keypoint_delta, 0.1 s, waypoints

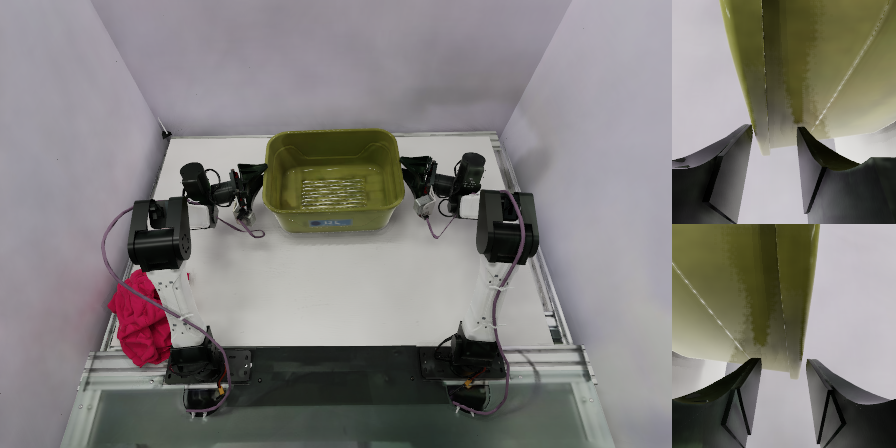R 178 808 663, -96 4 28, -3 -100 5, 37. L -212 807 644, 95 4 30, -3 100 -4, 38. Camera 949, -1 86 51, 100 1 0

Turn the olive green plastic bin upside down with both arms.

R494493504499461501501536496 L505496504503461497501537493
